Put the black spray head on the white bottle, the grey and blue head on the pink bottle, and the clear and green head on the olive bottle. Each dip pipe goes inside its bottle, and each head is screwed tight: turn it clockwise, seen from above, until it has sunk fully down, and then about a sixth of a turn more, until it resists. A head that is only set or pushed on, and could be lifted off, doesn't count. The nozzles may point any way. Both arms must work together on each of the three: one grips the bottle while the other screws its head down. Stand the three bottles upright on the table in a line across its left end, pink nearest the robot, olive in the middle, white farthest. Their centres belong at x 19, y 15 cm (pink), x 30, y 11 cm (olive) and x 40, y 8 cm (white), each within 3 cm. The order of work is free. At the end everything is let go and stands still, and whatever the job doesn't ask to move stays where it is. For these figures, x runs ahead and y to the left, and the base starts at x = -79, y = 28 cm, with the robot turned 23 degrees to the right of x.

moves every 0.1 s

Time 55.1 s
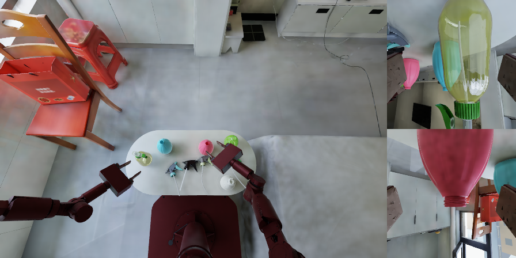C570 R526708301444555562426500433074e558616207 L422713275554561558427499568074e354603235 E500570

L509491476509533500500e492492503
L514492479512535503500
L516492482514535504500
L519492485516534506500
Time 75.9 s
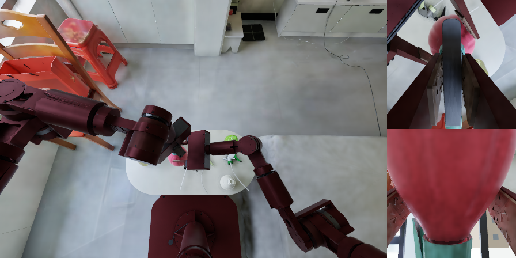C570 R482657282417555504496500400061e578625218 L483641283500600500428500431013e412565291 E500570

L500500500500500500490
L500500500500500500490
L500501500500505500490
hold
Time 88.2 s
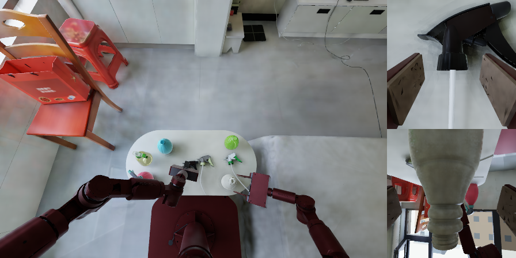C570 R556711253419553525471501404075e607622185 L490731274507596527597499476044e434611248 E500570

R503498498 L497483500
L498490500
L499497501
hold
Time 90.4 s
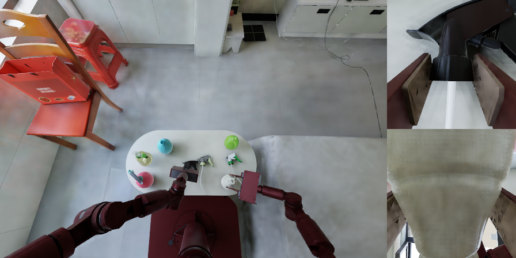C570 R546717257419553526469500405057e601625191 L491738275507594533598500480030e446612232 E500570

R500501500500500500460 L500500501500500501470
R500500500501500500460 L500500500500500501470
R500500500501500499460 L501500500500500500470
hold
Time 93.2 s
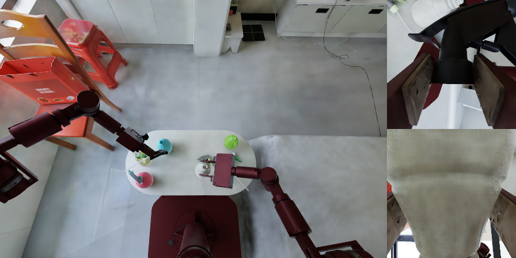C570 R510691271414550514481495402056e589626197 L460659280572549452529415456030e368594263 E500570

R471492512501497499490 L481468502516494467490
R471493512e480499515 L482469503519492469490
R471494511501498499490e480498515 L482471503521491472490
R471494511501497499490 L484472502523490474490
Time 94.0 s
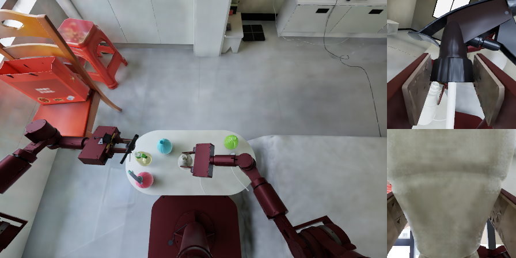C570 R487686280415552510488499401056e576624210 L446634284600496493492464407030e356607227 E500570

R484493506 L491479501526486486490
R490491505 L497482501522487489490
R493491503 L507489500514492493490
R493490503501499499490e504501505 L516494498507496496490
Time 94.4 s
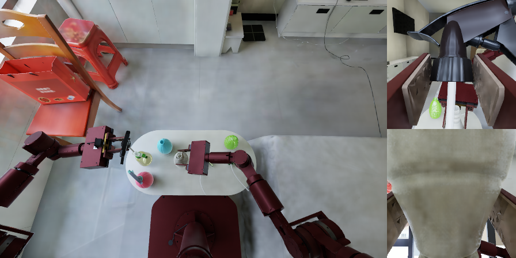C570 R482682282416553509489499401056e573624213 L446626284597479506506497400030e359612217 E500570

R496494501e506502505 L511497499504498498490
L503500499
hold
hold
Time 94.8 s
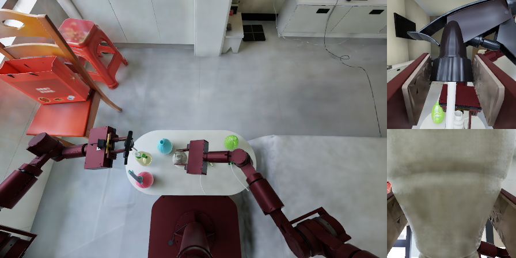C570 R481681282416553509490500401056e574624214 L448625284597477507507499400030e361613216 E500570

hold
R500499501 L523500499
R500497500 L545500497
R500496500 L560499495
R500496500 L567500495
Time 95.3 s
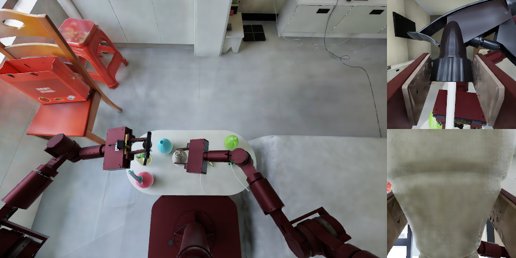C570 R481679283416553510489501401056e574624214 L467625283597478507507500400030e369617217 E500570

R500496500 L563499496e539517501
R500496500e507502502 L554499496e538514500
R500496500e508502502 L539499497
R501497500 L527500498
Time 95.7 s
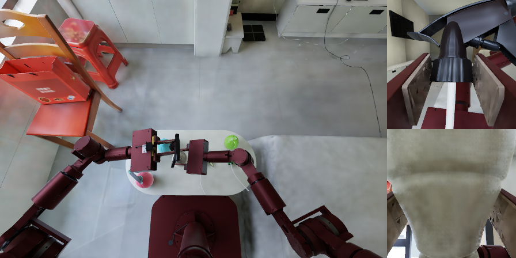C570 R481678282416553509490500401056e576625214 L487625282597477507507500400030e381622217 E500570

R501494501 L514500499
R500493500 L504499499
R500491500
R500489500 L500500500
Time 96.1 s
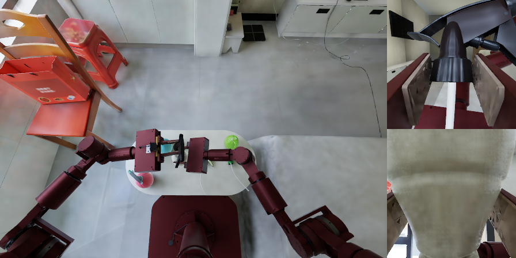C570 R481674283416553510489501401056e577625214 L489625281597477507507500400030e383622218 E500570

R500491500 L498505500500500499490
R500493500e507502502 L496510500500500497490
R500492500e508502502 L495513500500500496490
R501491500 L495515500500500496490
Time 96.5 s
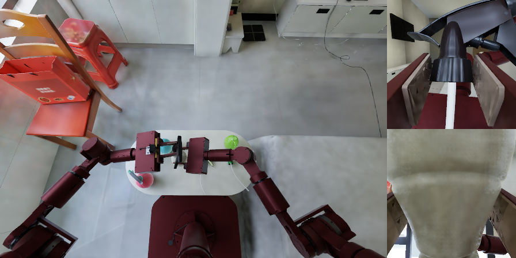C570 R481671282416553509489500401056e578625214 L488630281596474507507500400030e386623218 E500570

R501490500 L496515501500500496490
R500490500 L496515501500500495490
R500490500 L498515502500500495490
R500490500 L500516502500501496490
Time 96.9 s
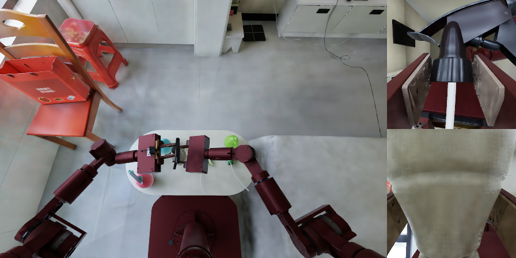C570 R481666283416553509489501401056e579625214 L486637281594468506507500400030e391624221 E500570

R500492500 L501512502501501496490
R500494500 L501508502501500497490e515501509
R500496500 L501504501e509501502
Re505501503
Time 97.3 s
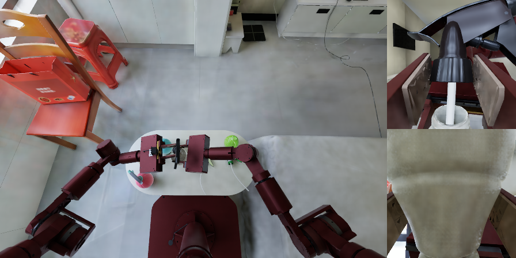C570 R481664282416553509489500401056e579625214 L486640282593465506507500400030e396624225 E500570

Re505501503
hold
hold
hold
L499503499
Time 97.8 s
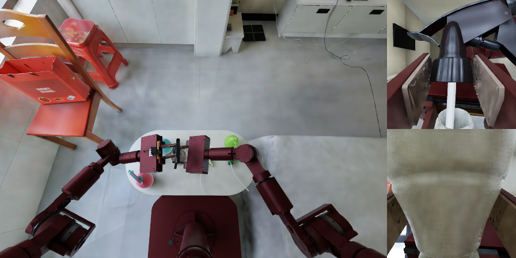C570 R481665282416553509490500401056e580626214 L486640282593464506507500400030e396624225 E500570

L498506499
L498507499
L498507499
L499508500
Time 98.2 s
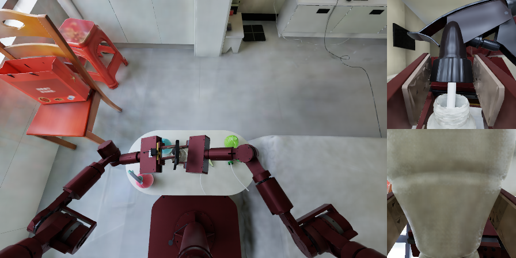C570 R481665282416553509490500401056e580626214 L485643281593464506507500400030e397624226 E500570

L500508500
L500507501
L500508500
L500508500
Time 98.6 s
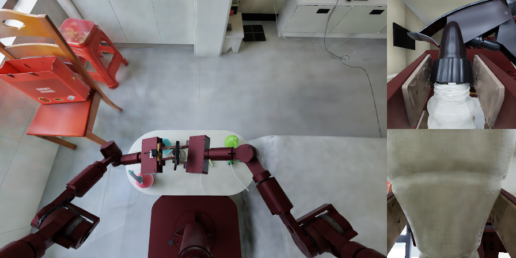C570 R481665282416553509490500401055e580626214 L485647281593464506507500400030e399623229 E500570

L500507500
L501504501
hold
hold
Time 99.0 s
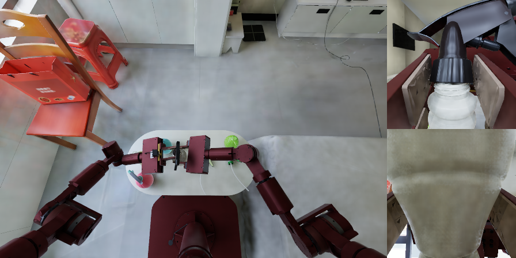C570 R481665282416554509490500401055e580626214 L486647282593464506506500400030e400623231 E500570

hold
hold
L500501500500500500514
L500502500500500500514
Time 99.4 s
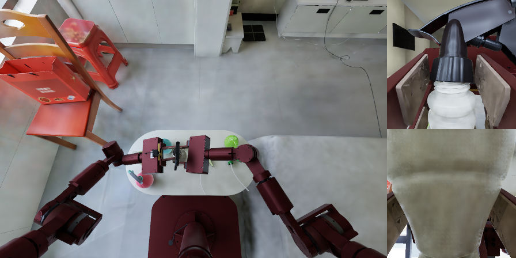C570 R481665282416554509490500401055e580626214 L486648281593464506506500400040e401623231 E500570

L500503500500500500508
L499502500
L492501500
L485501499
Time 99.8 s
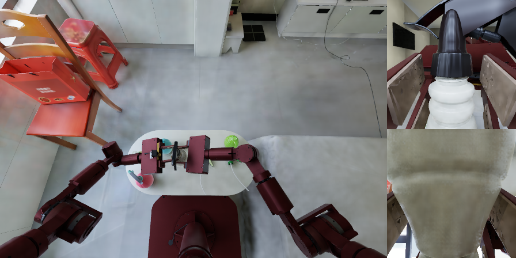C570 R481665282416554509490500401055e580626214 L484649281593464506506500400044e399623232 E500570

L472500498
L461499497
L462484498
L468468498499501500500
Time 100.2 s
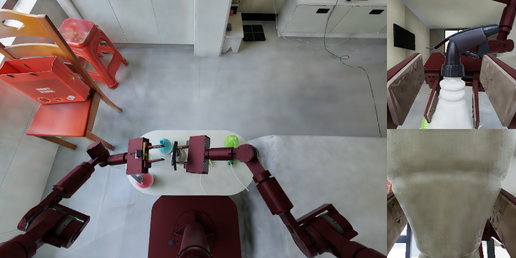C570 R481665282416554509490500401055e580626214 L470644281593464505506500400044e390622228 E500570

L483460497494511501512
L495459497489521503512
L503463499485531508500e492488539
L506469499481538513500e504482560
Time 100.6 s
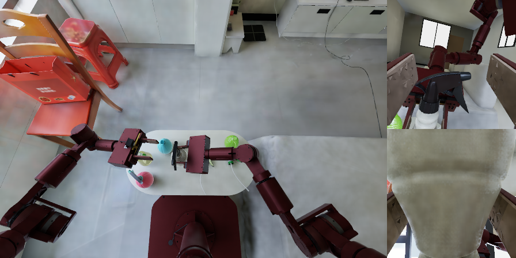C570 R481665282416554509490500401055e580626214 L468629279593471478471477407055e382618235 E500570

L509472500482538520500
L509474501483536525500
L508476501485530531500
L508478501488527536500
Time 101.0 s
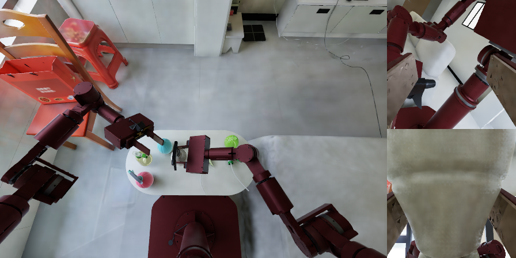C570 R481665282416554509490500401055e580626214 L471620279582491443449442437055e385607258 E500570

L507482501491521540500
L507484501494517543500e521462542
L507488501498510544500e519464535
L508490501501505546500
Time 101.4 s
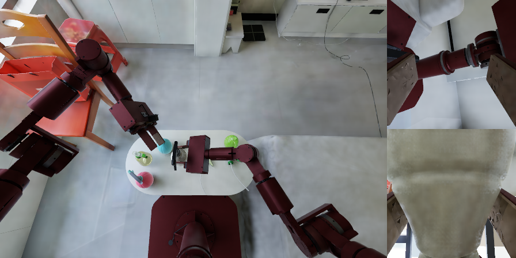C570 R481665282416554509490500401055e580626214 L474613279555534423493411455055e393589278 E500570

L507495502504498546500
L508497503508493545500
L507501503512487543500
L507503503515483541500
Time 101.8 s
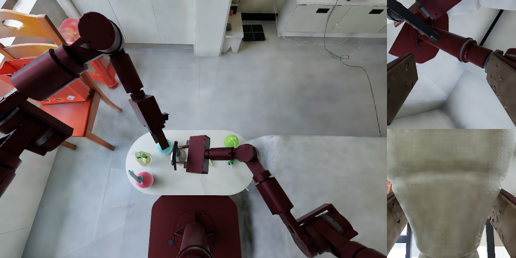C570 R481665282416554509490500401055e580626214 L477613280529572436556434451055e398573287 E500570

L507505503518477536500e515475511
L508506503520474533500e519479508
L507509503522470527500
L507510503525468523500
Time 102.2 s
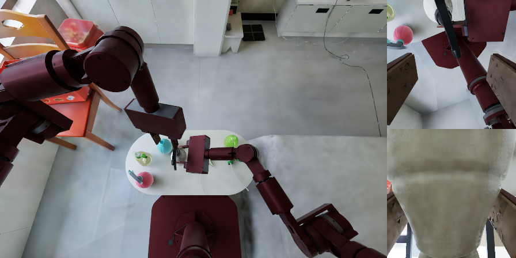C570 R481665282416554509490500401055e580626214 L480617281509595471595483474055e406564291 E500570

L506513503523470516500
L507515503522472511500
L504519502514482506500
L502522500507492503500
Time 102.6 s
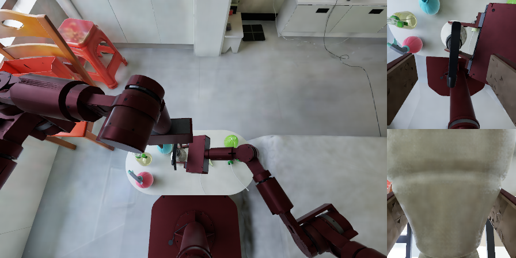C570 R481665282416554509490500401055e580626214 L482624282500600498600500506055e412561291 E500570

L500514500503496501500
L500504500e501507498
Le501505499
hold
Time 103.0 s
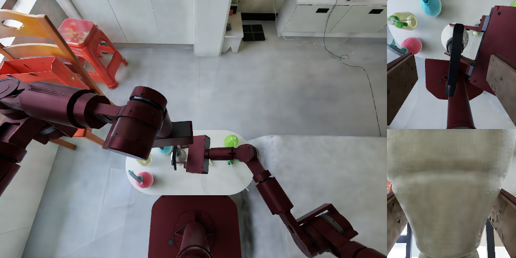C570 R481665282416554509490500401055e580626214 L482627282500600500600500508055e413564291 E500570

hold
hold
L501510499500504500500
L502520497500508500500
L502524497500505500500
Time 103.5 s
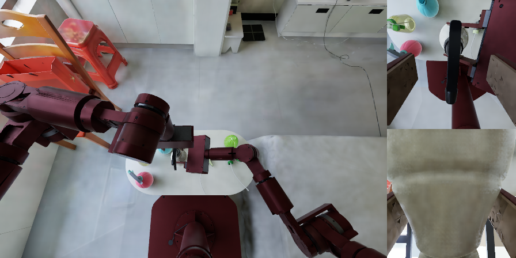C570 R481665282416554509490500401055e580626214 L483632281500600500600500501055e413566290 E500570

L501524499
L500520499
L499516499
L499509500500501501460
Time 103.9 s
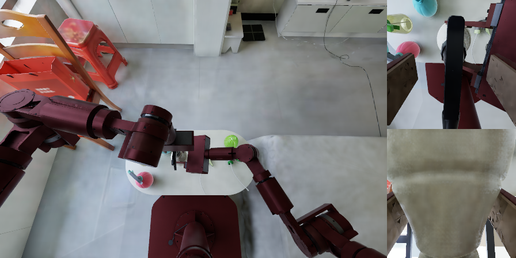C570 R481665282416554509490500401055e580626214 L483639281500600500600500501055e413570289 E500570

L500503500500501501460
L500500500500500500468
L500500500500500500480
L500500500500500500487
